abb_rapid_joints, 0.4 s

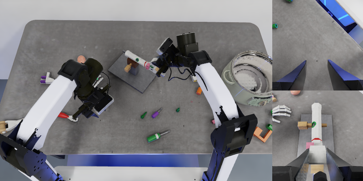R joints 16 112 106 -42 -27 -30, 478 -89 210, 41 59 -70, 82 -57 0, 24. L joints -27 99 99 -91 16 108, 255 126 197, -18 -23 -96, -73 69 -3, 32. Camera -1 4 928, 43 -2 -90, 0 -100 2
T_ROB_R: MoveAbsJ [16.3,111.8,105.5,-42.5,-27.3,-29.7], vmax, fine, tool0;
T_ROB_R: g_MoveTo 23.6;
T_ROB_L: MoveAbsJ [-26.8,99.1,98.9,-90.9,16.2,107.9], vmax, fine, tool0;
T_ROB_L: g_MoveTo 31.9;

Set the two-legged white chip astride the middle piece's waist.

T_ROB_R: MoveAbsJ [16.3,111.6,104.5,-41.7,-27.5,-30.0], vmax, fine, tool0;
T_ROB_R: g_MoveTo 0.0;
T_ROB_L: g_MoveTo 32.5;
